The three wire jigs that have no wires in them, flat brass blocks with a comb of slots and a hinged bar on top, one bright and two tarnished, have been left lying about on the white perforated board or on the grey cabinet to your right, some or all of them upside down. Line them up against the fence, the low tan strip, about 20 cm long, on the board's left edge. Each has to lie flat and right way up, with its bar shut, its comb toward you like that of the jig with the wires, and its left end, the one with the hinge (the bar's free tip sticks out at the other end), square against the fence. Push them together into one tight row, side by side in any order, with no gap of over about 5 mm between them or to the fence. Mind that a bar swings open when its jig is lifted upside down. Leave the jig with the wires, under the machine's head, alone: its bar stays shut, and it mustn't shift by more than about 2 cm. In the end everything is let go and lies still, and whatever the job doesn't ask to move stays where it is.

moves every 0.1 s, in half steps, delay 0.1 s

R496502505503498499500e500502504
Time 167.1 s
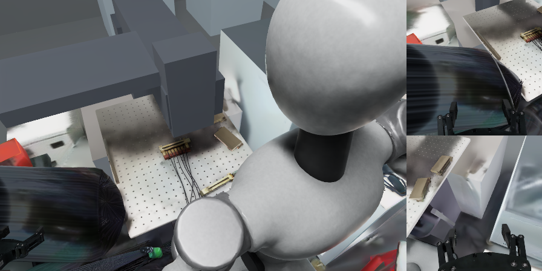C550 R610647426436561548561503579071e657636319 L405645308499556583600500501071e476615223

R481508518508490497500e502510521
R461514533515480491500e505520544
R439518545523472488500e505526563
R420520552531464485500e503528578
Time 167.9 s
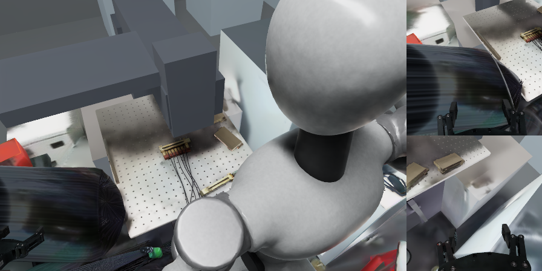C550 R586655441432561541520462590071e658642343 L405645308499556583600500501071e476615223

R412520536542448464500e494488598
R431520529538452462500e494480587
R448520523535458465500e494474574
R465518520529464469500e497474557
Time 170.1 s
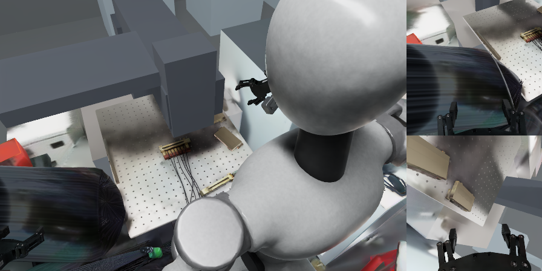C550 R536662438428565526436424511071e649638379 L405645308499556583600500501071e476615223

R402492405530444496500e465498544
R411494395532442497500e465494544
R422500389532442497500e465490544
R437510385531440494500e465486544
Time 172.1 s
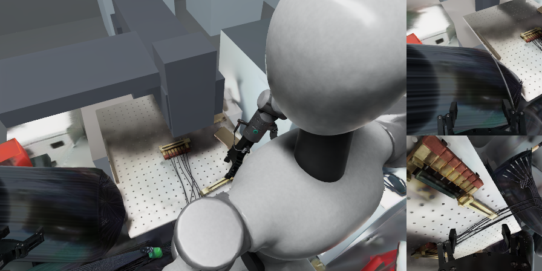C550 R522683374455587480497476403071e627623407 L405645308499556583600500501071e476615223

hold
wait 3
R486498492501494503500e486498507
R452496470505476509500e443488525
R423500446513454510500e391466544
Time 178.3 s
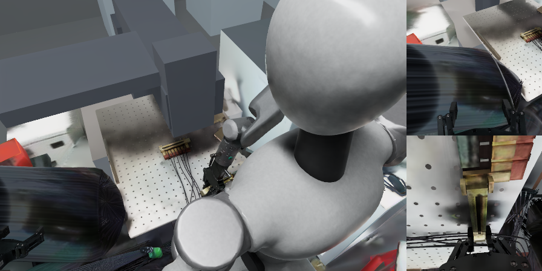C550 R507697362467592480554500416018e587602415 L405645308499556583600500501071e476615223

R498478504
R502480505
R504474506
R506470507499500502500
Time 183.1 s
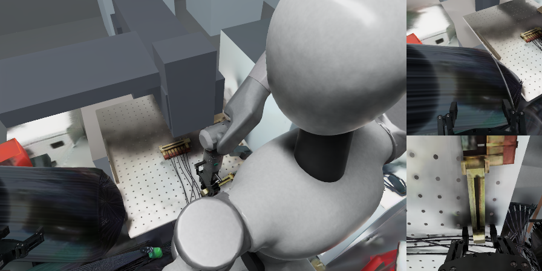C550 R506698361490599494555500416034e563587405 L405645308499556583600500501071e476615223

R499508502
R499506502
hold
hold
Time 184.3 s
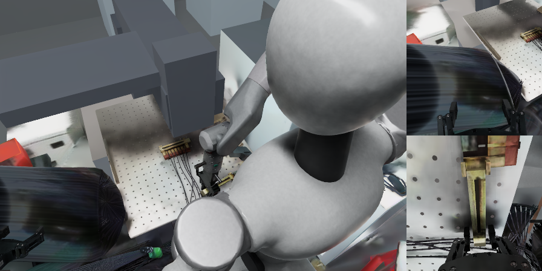C550 R506699361490599494555500416028e563588405 L405645308499556583600500501071e476615223

R500500500500500500495
R500500500500500500495
R500500500500500500495
R500500500500500500495
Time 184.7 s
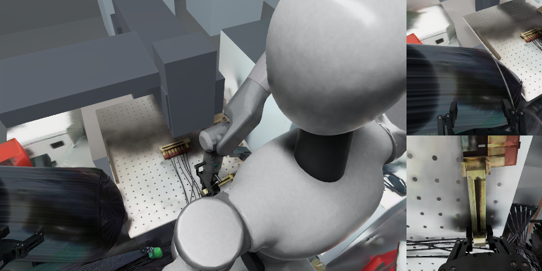C550 R506699361490599494555500416021e563588405 L405645308499556583600500501071e476615223

R500500500500500500495
R500500500500500500495
R500500500500500500495
R500500500500500500495
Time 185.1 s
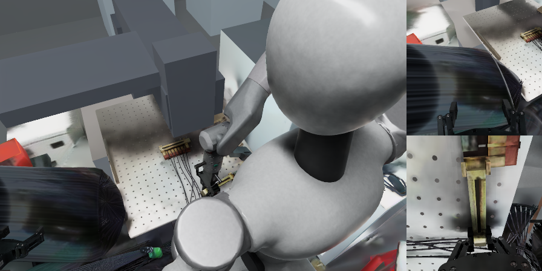C550 R506699361490599494555500416018e563588405 L405645308499556583600500501071e476615223

R500500500500500500508
R500488500493500510500
R498476499486500522500
R501476503487502519500
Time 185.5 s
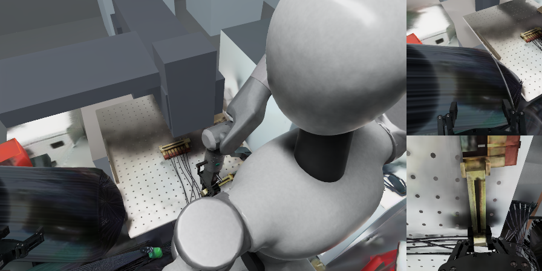C550 R506698361484598490555500417018e566588407 L405645308499556583600500501071e476615223

R505476504487502519500
R504472502485500524500
R507478505488502517500
R507478505487502519500
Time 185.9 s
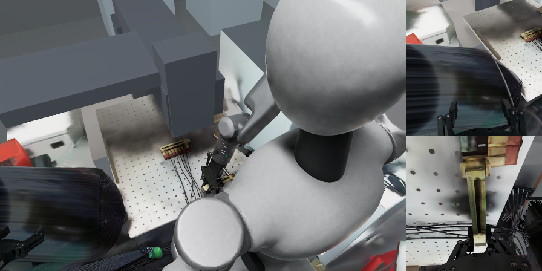C550 R506693361470593480555500416018e580587412 L405645308499556583600500501071e476615223

R507472505485500524500
R509480508488502517500
R508480508487502519500
R508474506484500526500
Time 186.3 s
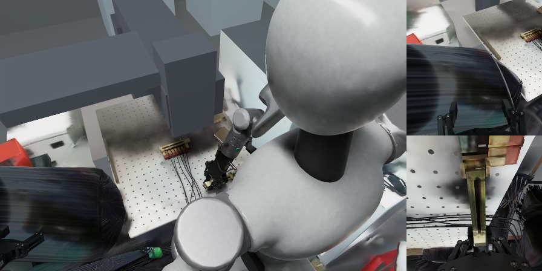C550 R507689362456585472555501416018e592588414 L405645308499556583600500501071e476615223

R512482507487502519500
R514482508486502516500
R513476506484502521500
R511484509487504519500e568530495
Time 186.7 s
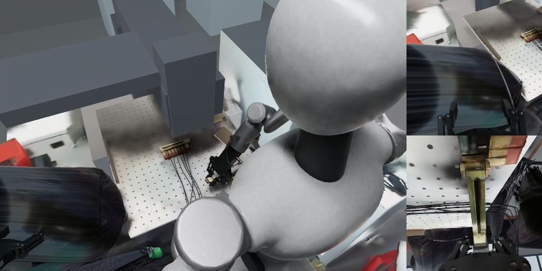C550 R509684363444574463555501417018e606590414 L405645308499556583600500501071e476615223

R514486508488502517500e565534491
R514478508485500520500
R517478512485502520500
R519484517488502517500
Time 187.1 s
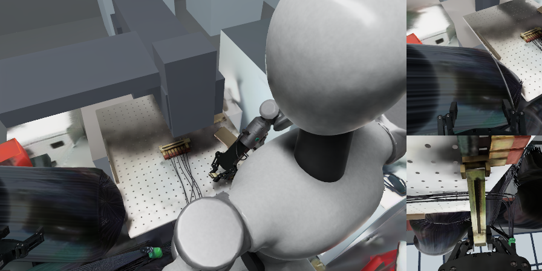C550 R511680364434561457555501417018e619596412 L405645308499556583600500501071e476615223

R521486516489502515500
R519486517489502515500e556528477
R516490514493502512500e546528481
R511490514493504510500
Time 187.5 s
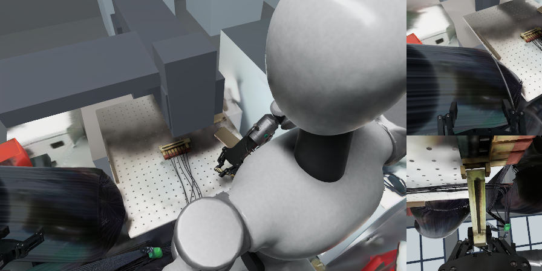C550 R515677367428550452555500417018e629599409 L405645308499556583600500501071e476615223

R512490512493502510500
R514494513494502508500
R513496510495502507500
R511496509495500507500
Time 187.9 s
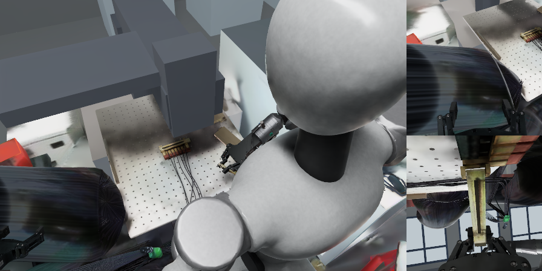C550 R518675369424543451555500416018e634601406 L405645308499556583600500501071e476615223

R511496509495500507500e518514488
R507498510e518514488
R505496509498502505500
R506496507498502505500
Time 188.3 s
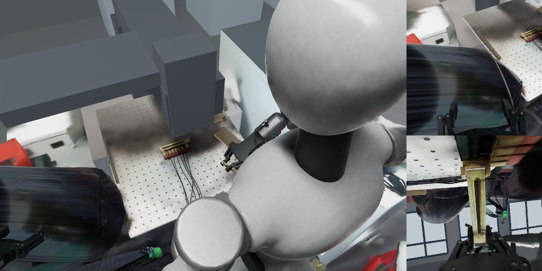C550 R520674370423538449555500416018e637603404 L405645308499556583600500501071e476615223

R508498508498502504500
R508498506498500504500
R506498507497500503500
R506500507497502503500
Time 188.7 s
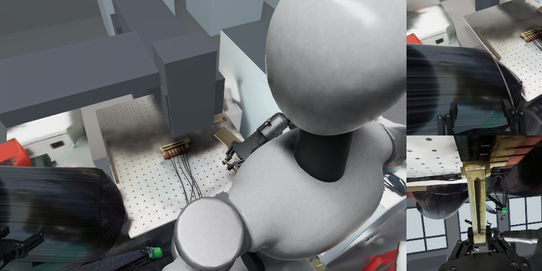C550 R521674371422535449555500416018e639604403 L405645308499556583600500501071e476615223

R504498506
R505500504498502504500
R505498504
R507500505497500503500
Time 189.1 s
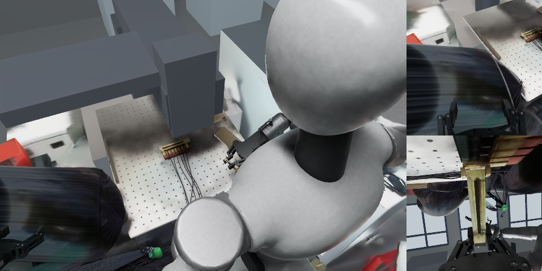C550 R522674371420532449554501416018e640604403 L405645308499556583600500501071e476615223

R506498507
R506500507498502504500
R505498504
R505500504497500501500
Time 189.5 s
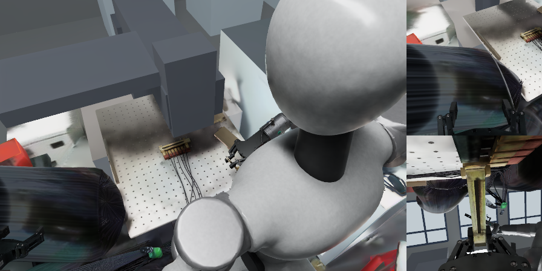C550 R523673372420530448554501416018e640605402 L405645308499556583600500501071e476615223

R504498506497500503500
R502498505
hold
hold
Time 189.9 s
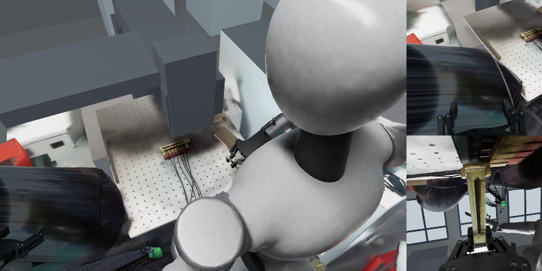C550 R524673373420528448555500416018e641605402 L405645308499556583600500501071e476615223

hold
R503506503
R505512504
R505512502
R507506503
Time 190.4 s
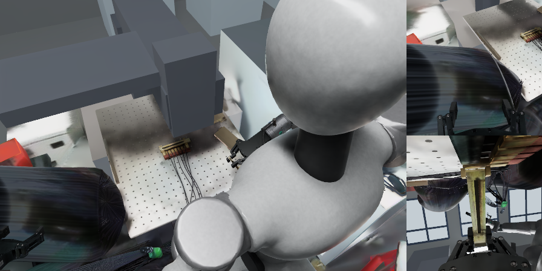C550 R525675373419528448554500416018e641605402 L405645308499556583600500501071e476615223

R510502507
R511502509
R508502506
R507500505
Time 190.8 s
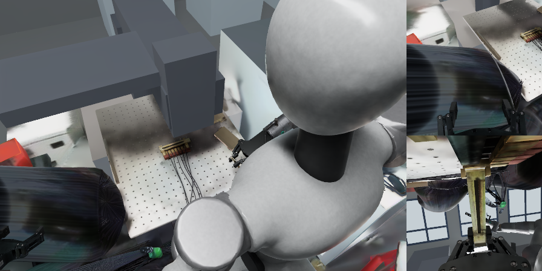C550 R527675374419528448554500416018e641605401 L405645308499556583600500501071e476615223

R506500507
R506498507
R506498507
R506498507
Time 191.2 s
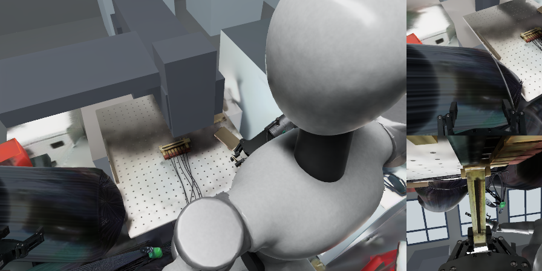C550 R528675375419528448554500416018e642605401 L405645308499556583600500501071e476615223

R506498507
R504498506
R502498505
R504498506
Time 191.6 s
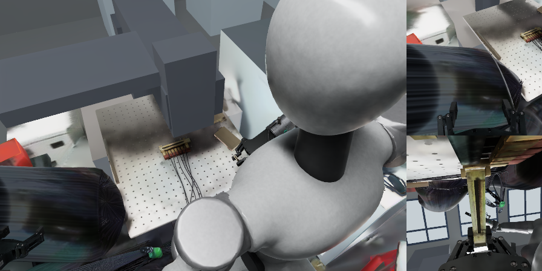C550 R529675376419528448554500416018e643605400 L405645308499556583600500501071e476615223

R504498506
R504498506
R504498506
R503500508
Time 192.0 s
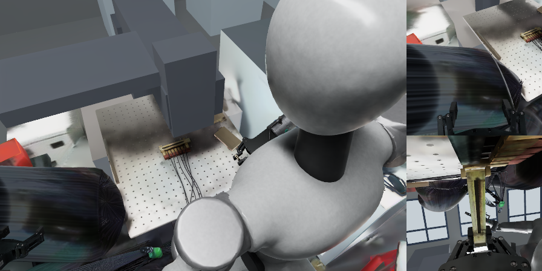C550 R530675376420528448554500416018e644605400 L405645308499556583600500501071e476615223

R504500506
R506498507
R504498506
R500498504
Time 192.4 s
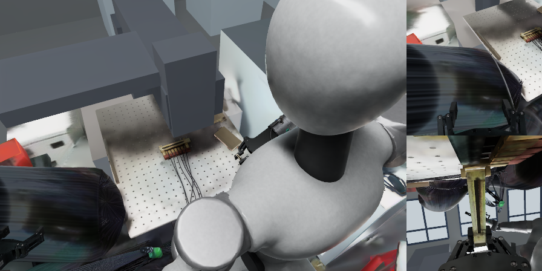C550 R531675377419528448554500416018e644605399 L405645308499556583600500501071e476615223

hold
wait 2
R503496503496500509500
R507494505490500518500
R509502504489500515500
